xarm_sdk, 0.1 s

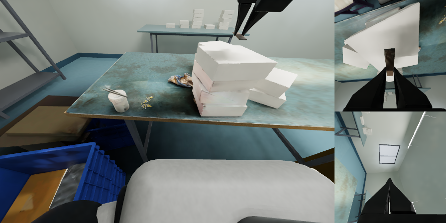R 591 -444 473, 87 -44 23, -17 16 97, 0. L 415 -139 260, 28 -9 -96, 27 96 -1, 17. Base. Camera 64 62 304, 69 -1 -73, 0 -100 2
right.set_servo_cartesian([590.7, -444.0, 473.3, 76.9, 3.7, 62.1])
right.set_gripper_position(0)
left.set_servo_cartesian([415.1, -138.8, 260.1, -179.4, 17.2, 164.4])
left.set_gripper_position(158)
base.move(0.0, 0.0, 0.0)

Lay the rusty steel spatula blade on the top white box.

right.set_servo_cartesian([590.8, -443.8, 473.2, 76.9, 3.7, 62.1])
left.set_servo_cartesian([416.2, -135.8, 247.5, -179.6, 17.2, 164.2])
left.set_gripper_position(11)
